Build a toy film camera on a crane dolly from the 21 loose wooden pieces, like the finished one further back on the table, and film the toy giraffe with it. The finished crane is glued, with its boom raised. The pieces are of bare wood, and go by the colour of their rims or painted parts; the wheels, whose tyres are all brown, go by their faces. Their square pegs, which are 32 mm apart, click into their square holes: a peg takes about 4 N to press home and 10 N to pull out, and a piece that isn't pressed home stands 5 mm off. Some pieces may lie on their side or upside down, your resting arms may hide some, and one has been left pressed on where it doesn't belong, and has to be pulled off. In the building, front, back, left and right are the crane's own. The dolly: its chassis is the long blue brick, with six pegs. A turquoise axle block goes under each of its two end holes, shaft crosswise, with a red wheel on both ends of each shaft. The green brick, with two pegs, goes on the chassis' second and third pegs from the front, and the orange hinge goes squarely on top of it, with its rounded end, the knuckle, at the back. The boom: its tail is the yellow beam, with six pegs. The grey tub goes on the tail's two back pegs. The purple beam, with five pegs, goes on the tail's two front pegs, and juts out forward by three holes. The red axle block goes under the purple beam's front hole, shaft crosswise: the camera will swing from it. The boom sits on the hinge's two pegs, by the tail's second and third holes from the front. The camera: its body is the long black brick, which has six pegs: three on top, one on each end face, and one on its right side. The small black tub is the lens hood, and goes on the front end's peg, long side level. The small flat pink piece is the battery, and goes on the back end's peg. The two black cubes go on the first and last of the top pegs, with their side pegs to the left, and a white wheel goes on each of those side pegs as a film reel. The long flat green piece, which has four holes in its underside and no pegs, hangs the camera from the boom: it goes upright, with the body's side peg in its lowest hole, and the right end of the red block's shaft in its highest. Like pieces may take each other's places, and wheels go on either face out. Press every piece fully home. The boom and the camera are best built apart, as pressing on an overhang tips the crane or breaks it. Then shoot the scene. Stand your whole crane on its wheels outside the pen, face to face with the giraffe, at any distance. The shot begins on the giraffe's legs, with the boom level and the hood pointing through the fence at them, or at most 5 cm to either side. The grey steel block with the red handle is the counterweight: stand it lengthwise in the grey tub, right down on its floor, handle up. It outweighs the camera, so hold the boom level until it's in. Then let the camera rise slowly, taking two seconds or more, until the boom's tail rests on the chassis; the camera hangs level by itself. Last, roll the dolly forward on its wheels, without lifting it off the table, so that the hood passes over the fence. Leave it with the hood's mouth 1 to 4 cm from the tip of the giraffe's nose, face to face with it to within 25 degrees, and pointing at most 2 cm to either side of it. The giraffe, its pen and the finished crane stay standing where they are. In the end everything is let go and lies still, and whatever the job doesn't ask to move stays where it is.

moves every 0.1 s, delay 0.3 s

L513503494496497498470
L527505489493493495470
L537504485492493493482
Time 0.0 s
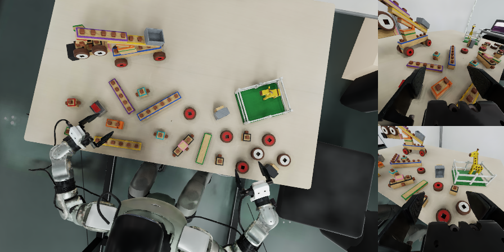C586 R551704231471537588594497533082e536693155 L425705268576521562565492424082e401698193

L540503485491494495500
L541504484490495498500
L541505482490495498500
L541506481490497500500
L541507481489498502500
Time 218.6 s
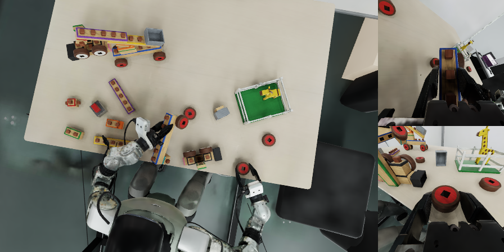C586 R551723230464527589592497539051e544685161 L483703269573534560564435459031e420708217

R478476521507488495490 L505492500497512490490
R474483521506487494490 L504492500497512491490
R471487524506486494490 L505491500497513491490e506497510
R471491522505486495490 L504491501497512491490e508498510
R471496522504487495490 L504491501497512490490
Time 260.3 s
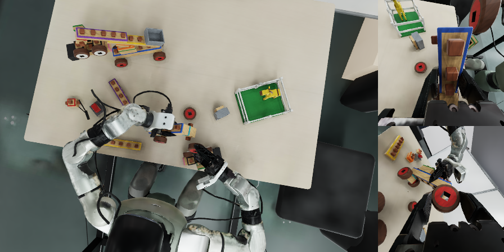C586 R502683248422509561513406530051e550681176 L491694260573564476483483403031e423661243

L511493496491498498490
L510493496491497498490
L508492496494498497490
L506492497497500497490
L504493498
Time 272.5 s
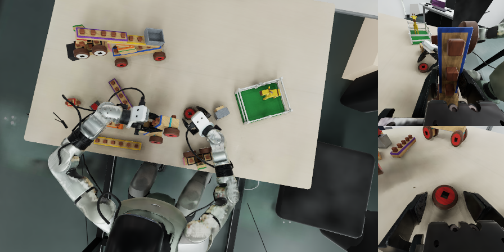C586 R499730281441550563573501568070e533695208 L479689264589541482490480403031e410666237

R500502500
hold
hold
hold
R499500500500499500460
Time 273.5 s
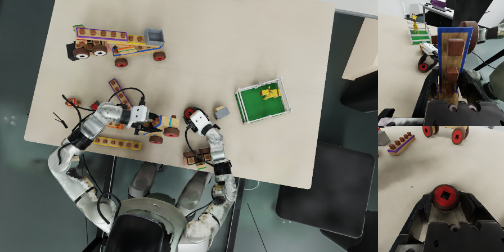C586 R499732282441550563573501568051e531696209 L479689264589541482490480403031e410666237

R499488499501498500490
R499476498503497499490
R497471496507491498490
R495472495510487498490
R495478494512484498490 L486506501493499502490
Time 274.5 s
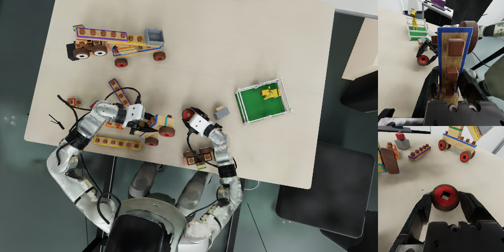C586 R497721279430543556556485582051e535693208 L473691264588542479491470405031e409666236

R497488492513484496490 L503514494477497506490
R497488492513484496490 L518512490476498505490
R497488492513483496490 L524510489476498505490
R497489492512484496490 L526509489478499505490
R499490493511487497490 L523507490481499504490
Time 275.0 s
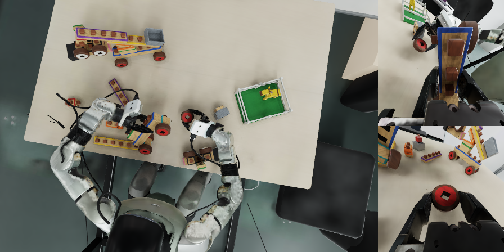C586 R495717276420539546536468588051e535692209 L472697262586540469497443418031e412667238

R500491494509490498490 L519506493485499503490
R500493497506494499490 L512503496490499502490
R500491497504496499490 L510502496492499502490
R500490496503497499490 L509501496492499502490
R500488495503497500490 L510501495492500502490
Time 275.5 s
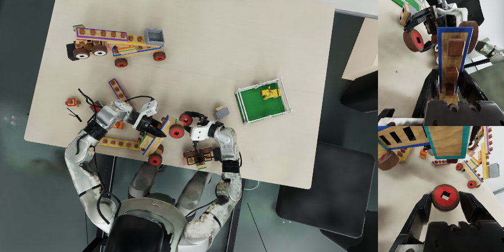C586 R494713273414537535516454587051e534691211 L482700258585534460500424435031e420670243

R501489496502497500490 L509501497493500502490
R501490496502498501490 L507501497493500502490
R501490496502498501490 L507501496493500501490
R501488496502498501490 L507501496493501501490
R501492497 L506501497495501501490
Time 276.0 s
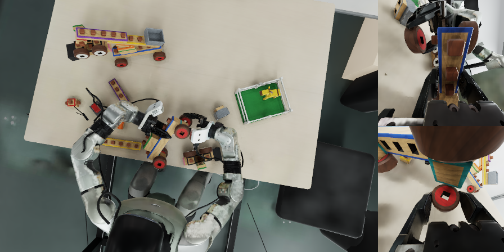C586 R494711270413538532510451586051e535690210 L486701257585532458502418443031e424671244

R502494499 L503501498497501501490
R502496501
R502496501 L500499498
R502496501 L500498498
R502496501 L500498498
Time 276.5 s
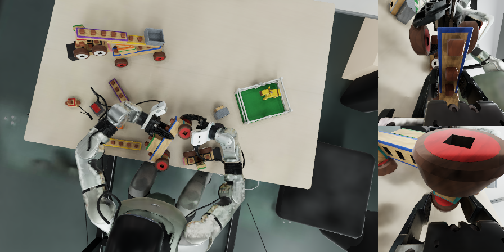C586 R493709269412538530507449586051e536689210 L487702256585530456503415447031e426672245

R502497501 L500499499
R501498501
hold
hold
hold
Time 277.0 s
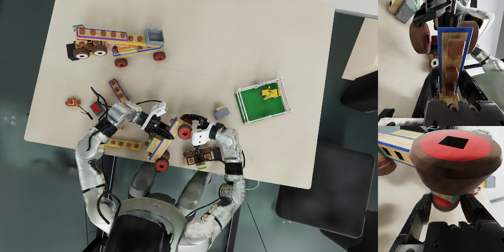C586 R494708269412536531509449586051e537689210 L487702256584530455503415448031e426672245

R500499499500501501490
R499498497
R498497497
R497495497
R498495498
R499495498
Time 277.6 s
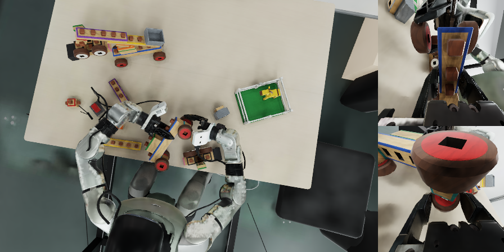C586 R494707269412536532510450586051e537689209 L488701256584530455503415448031e426672245

R499497499
R500498499
hold
hold
hold
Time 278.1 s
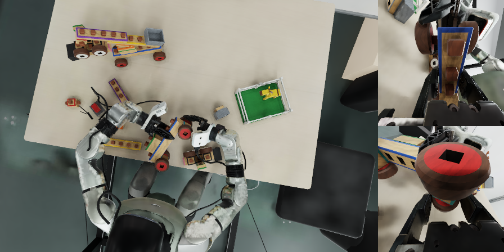C586 R494706268412536532510450586051e538688208 L488701256584530455502415448031e426672245

hold
R499494498502500500490 L498505502501498503490
R498489497503500501490 L497509503501498505490
R497484497504499501490 L494515505502496508490
R495479498506498502490 L491521508503495511490
R495481498506497502490 L491521508502495511490
R494483499505498505490 L492519507502495510490
R493484498504497507490 L491520507501495509490
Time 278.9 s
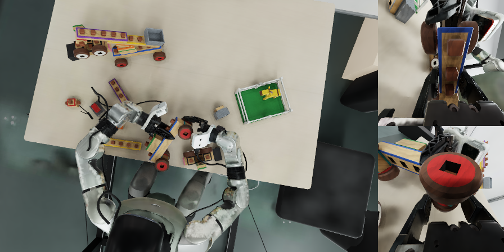C586 R494704267413537532510449585051e540688206 L488702256584531456504415447031e426672245

R493484499504497506490 L491520507502495509490
R493484499506496503490 L491520508502496509490
R494488500505497501490 L492515506501497507490
R495491500504497501490 L494512504501497505490
R496493500504497500490 L494510503501498503490
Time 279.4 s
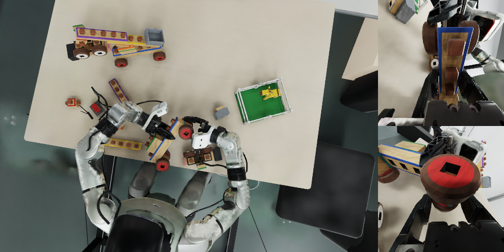C586 R494704267412535533513450586051e540688206 L488701256584531456504415447031e426671245

R496495500503498500490 L496507502500498502490
R497498500 L497505502500499501490
R498500500501499499490 L498503501499499500490
R498502501 L499501500499500499490
R499503501 L499501500
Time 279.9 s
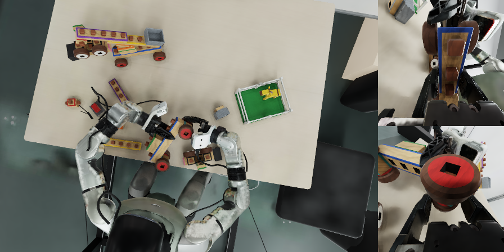C586 R494703267412535533512450585051e540688206 L488701256584531455503415447031e426671245

R499502501
hold
hold
hold
hold
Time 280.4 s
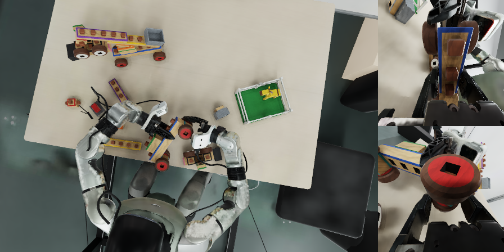C586 R494704267412534533512449585051e540688206 L488701256584531455503415447031e426671245

hold
hold
hold
R500500500499500499521
R500500500499500499521
